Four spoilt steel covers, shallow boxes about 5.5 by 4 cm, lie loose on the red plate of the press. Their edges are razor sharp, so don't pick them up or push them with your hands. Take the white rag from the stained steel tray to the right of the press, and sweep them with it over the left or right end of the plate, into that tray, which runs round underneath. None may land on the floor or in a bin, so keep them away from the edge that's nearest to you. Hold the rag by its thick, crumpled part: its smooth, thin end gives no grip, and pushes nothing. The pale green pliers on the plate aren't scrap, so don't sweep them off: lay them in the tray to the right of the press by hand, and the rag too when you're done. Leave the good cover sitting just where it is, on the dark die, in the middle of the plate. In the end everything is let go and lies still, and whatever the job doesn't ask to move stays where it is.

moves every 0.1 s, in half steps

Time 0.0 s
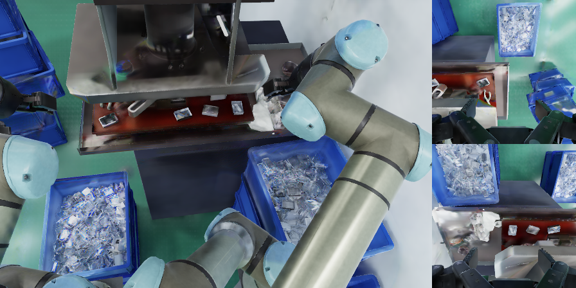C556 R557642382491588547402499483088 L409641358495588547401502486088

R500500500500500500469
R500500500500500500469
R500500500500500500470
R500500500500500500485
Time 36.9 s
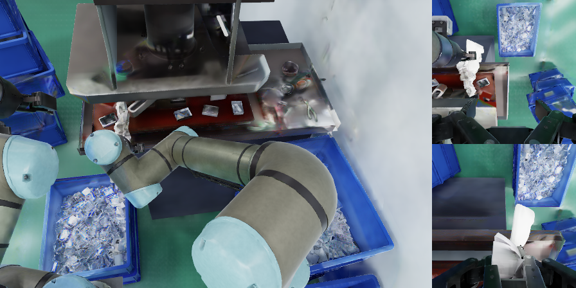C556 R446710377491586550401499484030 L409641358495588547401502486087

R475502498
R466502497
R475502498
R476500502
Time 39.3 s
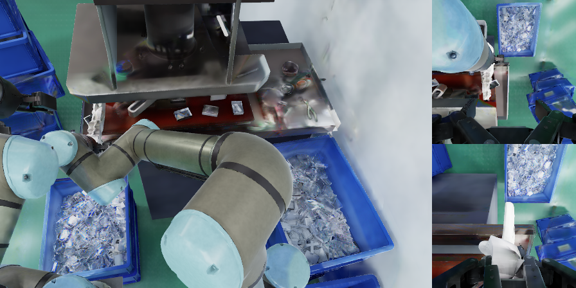C556 R424707376491585552401499484030 L409641358495588547401502486087

R514478476
R510482481
R512484480
R512482477502500499490
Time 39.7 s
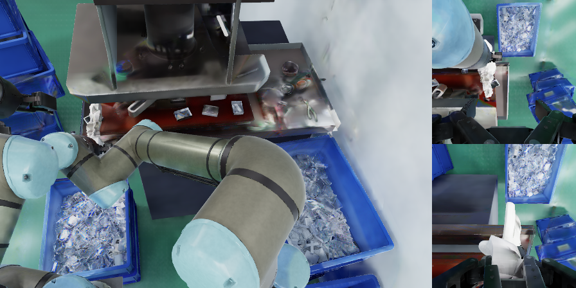C556 R426704373491585552401499484030 L409641358495588547401502486087

R514480476
R508488485
R505496493
hold
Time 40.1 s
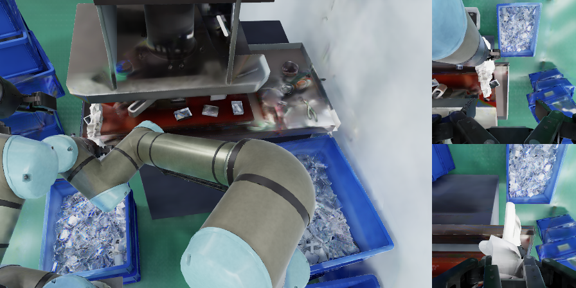C556 R427702370491584553401500484030 L409641358495588547401502486087

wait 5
R508502506
R519504513
R527506520
R528506518
R520504515
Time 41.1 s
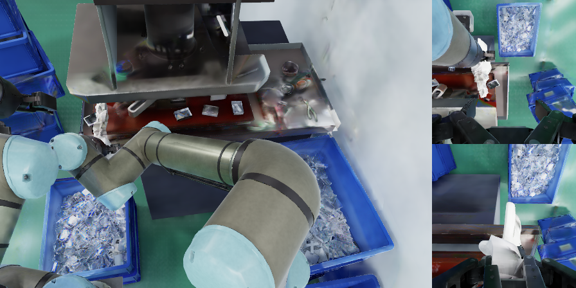C556 R432703373491584553401500484030 L409641358495588547401502486087

R516512513
R511520514
R514528517497500500490
R511524514
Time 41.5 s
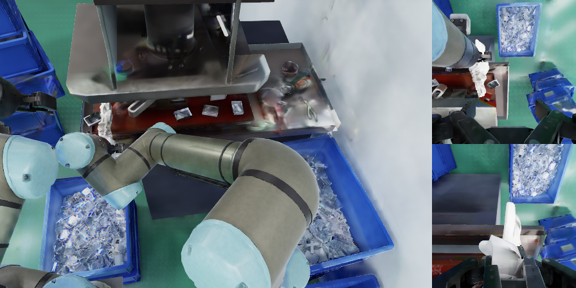C556 R434706375491585553401500484030 L409641358495588547401502486087

R500524510
R487524506500496500490
R478528505
R473516502500494500490
